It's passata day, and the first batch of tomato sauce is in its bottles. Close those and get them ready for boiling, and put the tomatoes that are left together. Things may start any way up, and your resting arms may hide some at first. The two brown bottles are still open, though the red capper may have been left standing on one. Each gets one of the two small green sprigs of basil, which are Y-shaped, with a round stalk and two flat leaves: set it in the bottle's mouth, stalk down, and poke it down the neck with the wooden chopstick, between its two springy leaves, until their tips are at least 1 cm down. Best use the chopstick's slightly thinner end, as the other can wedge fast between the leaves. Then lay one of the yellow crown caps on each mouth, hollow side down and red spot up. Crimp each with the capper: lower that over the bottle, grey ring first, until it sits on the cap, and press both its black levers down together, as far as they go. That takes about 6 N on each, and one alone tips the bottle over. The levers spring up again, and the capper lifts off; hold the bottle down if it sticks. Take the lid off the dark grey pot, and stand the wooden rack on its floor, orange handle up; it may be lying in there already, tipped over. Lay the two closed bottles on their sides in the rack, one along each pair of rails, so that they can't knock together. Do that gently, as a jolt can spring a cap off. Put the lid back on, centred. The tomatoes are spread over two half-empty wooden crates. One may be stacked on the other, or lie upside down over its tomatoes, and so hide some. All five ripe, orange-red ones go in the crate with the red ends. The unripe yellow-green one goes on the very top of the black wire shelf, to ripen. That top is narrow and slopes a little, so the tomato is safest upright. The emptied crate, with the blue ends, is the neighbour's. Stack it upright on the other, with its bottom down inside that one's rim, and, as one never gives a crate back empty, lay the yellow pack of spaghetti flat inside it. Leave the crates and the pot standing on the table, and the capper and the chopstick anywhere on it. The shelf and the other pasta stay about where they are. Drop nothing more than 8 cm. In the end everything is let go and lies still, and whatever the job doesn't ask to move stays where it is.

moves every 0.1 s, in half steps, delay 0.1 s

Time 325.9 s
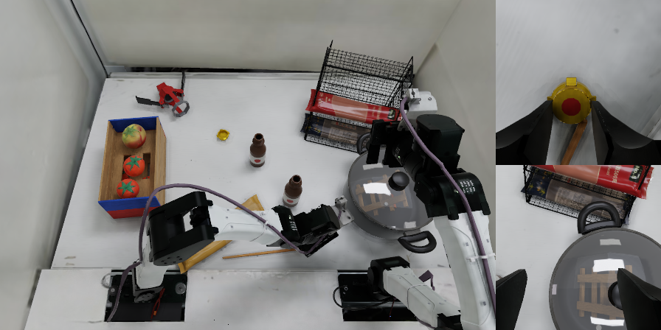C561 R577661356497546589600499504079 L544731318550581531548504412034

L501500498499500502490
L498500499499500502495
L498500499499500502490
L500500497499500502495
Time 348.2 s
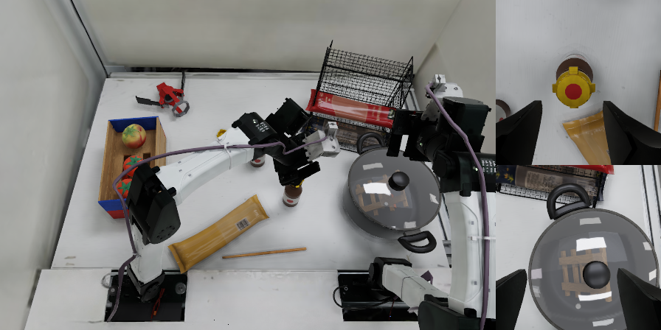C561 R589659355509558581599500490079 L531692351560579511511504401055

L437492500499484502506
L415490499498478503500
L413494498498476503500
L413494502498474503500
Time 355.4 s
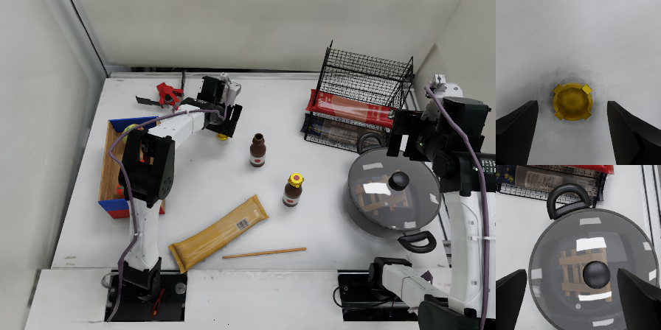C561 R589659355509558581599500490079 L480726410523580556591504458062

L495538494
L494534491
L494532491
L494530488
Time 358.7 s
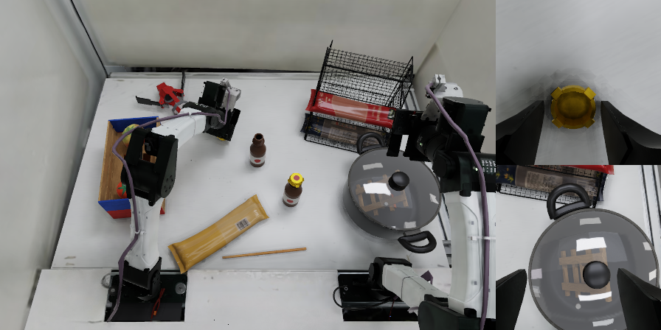C561 R589659355509558581599500490079 L480731409521581554591504459051

L500500500500500500490
L500500500500500500490
L500500500500500500490
L500500500500500500490
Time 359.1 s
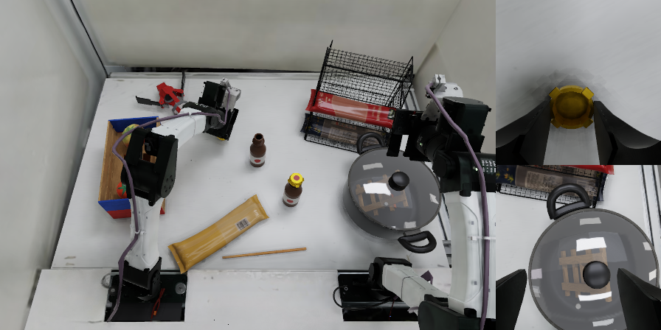C561 R589659355509558581599500490079 L480731409521581554591504459038

L500500500500500500495
L500500500500500500495
L500488500500500500495
L501474498500500500505
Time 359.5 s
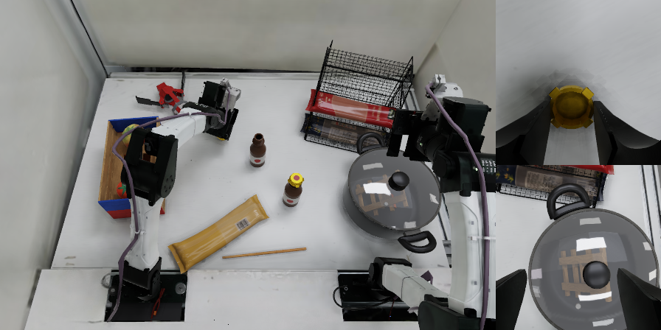C561 R589659355509558581599500490079 L480731409521581554591504459038

L504446498
L508418496500502500500
L510406497
L510400500
L507418497
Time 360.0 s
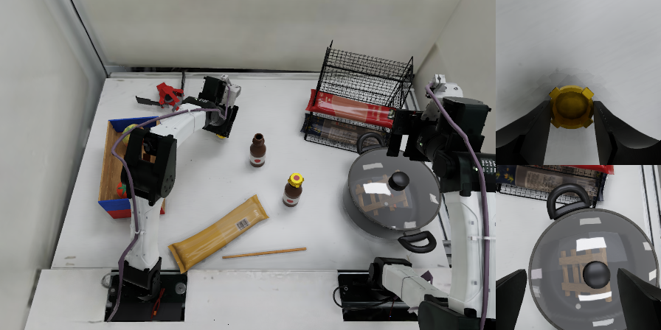C561 R589659355509558581599500490079 L479727409520583552591504459038

L503432495
L504438498507502497500
L506438502510502497500
L508436503510502497500
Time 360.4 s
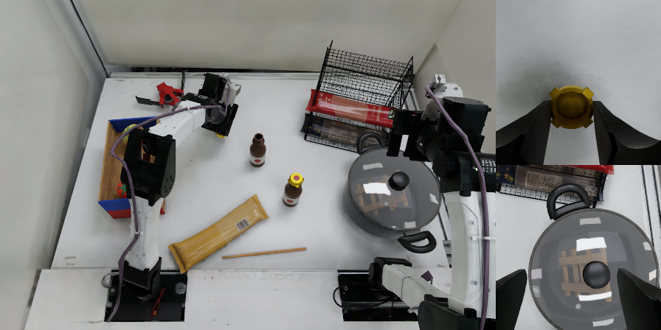C561 R589659355509558581599500490079 L479725408520584550591503459038

L509436504511502495500
L508436506511502495500
L508436506512502496500
L508436506512502496500
L508436506512502496500
L507436507511502495500
L508438506511502495500
L508438506510502497500
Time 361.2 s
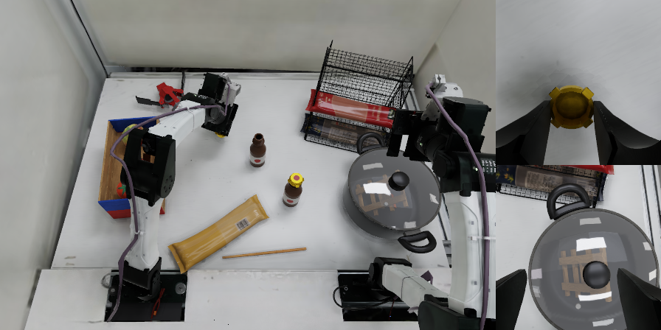C561 R589659355509558581599500490079 L479725408520584550591503459038

L508438506511502498500
L508438506511502498500
L510438507512502496500
L507438507511502495500
L507438507511502495500
L507438507511502495500
L510438507512502496500
L510438507512502496500
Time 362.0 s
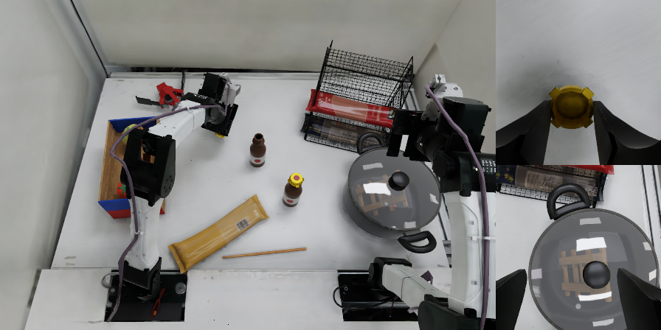C561 R589659355509558581599500490079 L479725408519584550591504459038

L509442509512502496500
L505452506510502497500
L505458506507502497500
L505460506507502497500
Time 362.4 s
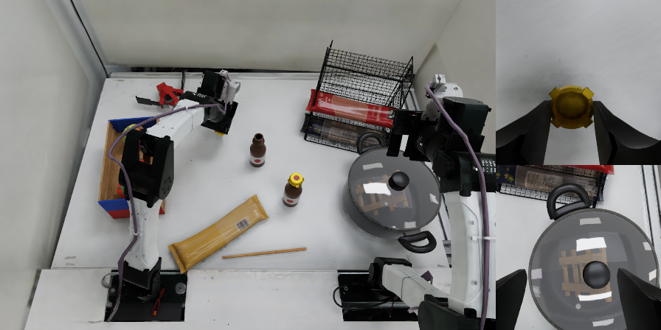C561 R589659355509558581599500490079 L479722408520583552591504459038

L505460506507502497500
L507462505507502497500
L507464505507502497500
L507464505507502497500
R488502499498498506476 L506456495509500491500
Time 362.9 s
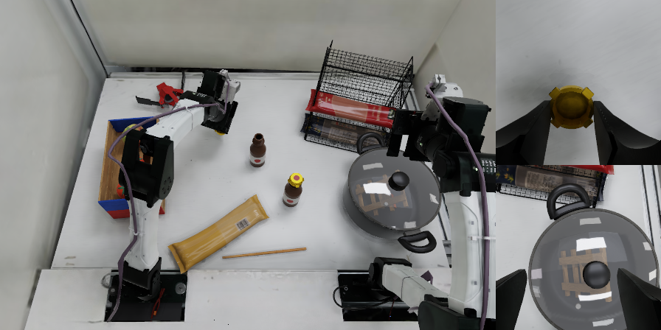C561 R589659355509558581599500490079 L479722408520583552591504459038

R475502497495498511476 L508448486510498485500
R453504494486494524483 L512430462514496473500
R436504490480494535500 L519416445518496461500
R444502485483494532500 L521426459517498465500
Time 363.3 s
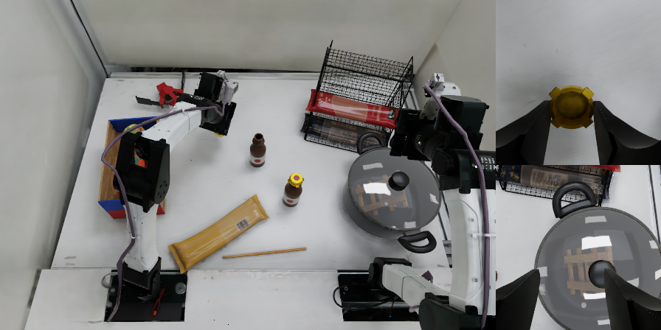C561 R586659356505560580600504491056 L479719404522582553592500461038

R440508478479494534500 L526420462520498461500
R433508473476494537500 L528424463521496456500
R438504476479494534500 L523444460515498461500
R433506477476494537500 L524432456517498458500
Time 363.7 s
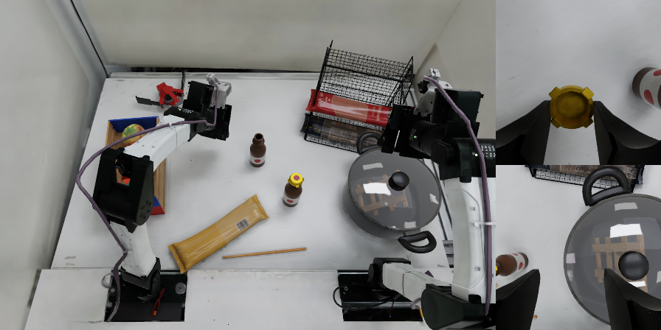C561 R579658355493566575598518493056 L480711395533574559592488463038

R429508472474494540500 L527420458520498453500
R437504475478494536500 L523434460518498461500
R432504475476494537500 L527426455517498458500
R431502473475494539500 L531422456519500455500
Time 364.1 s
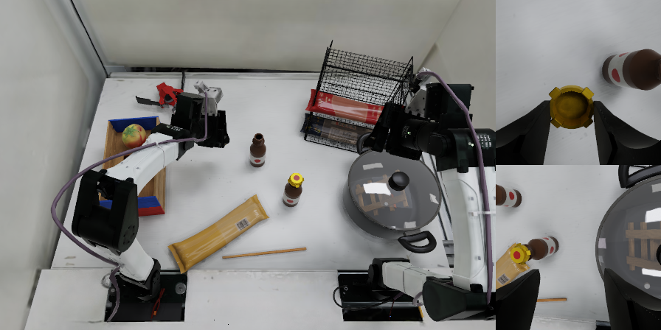C561 R571659354481570569594532493056 L481704387542564564591475466038

R437500475478494536500 L529438455516500460500
R432498475475492539500 L529432447517502458500
R426498473473492542500 L529422447519500455500
R435496474478492536500 L525436454515500461500
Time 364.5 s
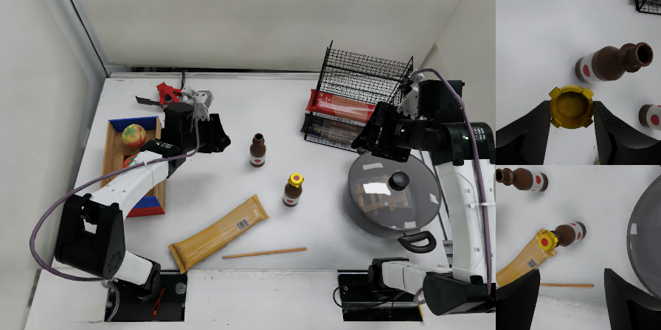C561 R564659353468572562588546492056 L482697379549552570587462467038

R429496472475492539500 L527428448517500458500
R426496473474492540500 L531424446519500455500
R437500475476492537500 L528442449515502461500
R431504476474492538500 L526434445516502460500
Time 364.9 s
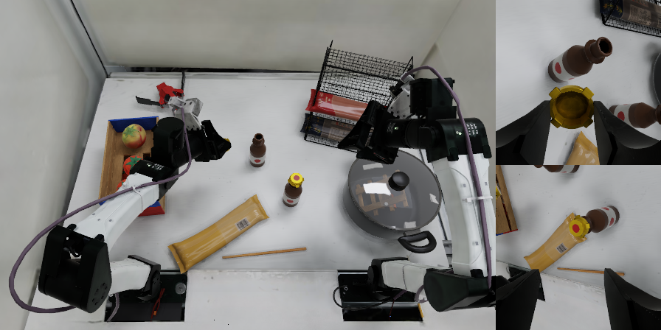C561 R555658352454570555580559491056 L483690371554538575580449468038

R427506478471492541500 L526426445518500457500
R435504481475492536500 L524442448514500463500
R431504483475492539500 L522434444515498461500
R429502482476492542500 L518428447517496458500
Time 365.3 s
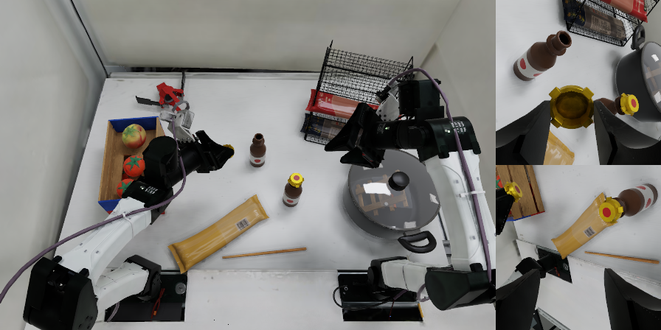C561 R548658350442567546570570486056 L486682361560524577570438465038

R437502482479492537500 L512446455512496465500
R432496482477490540500 L510442451514494463500
R429488482477490543500 L508436450514492459500
R438490484481490538500 L509448455511492466500
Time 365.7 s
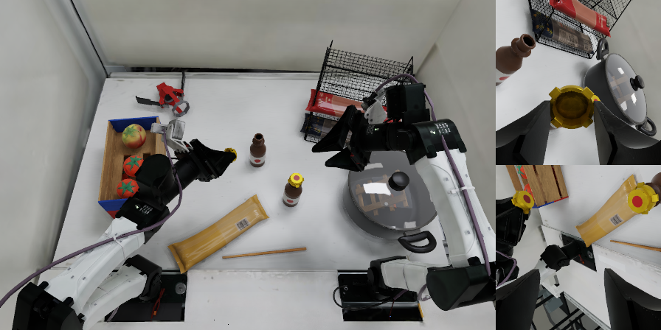C561 R540660349431561539559579481056 L488675353561508579559429462038

R433492480477490540500 L506442450512492462500
R428488481476490544500 L503436453511488459500
R439490482479492537500 L501456464509490467500
R436484480479490541500 L499460473508490471500
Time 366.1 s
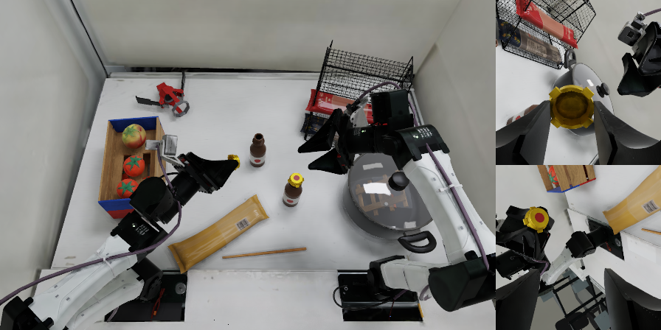C561 R531661348420552530546585474056 L490667343561493579546422458038

R432476482481490545500 L494466484507488476500
R426478477477490550500 L496480492504490483500
R427476476478488548500 L500490493502496490500
R442468482483490542500 L498492503502496494500
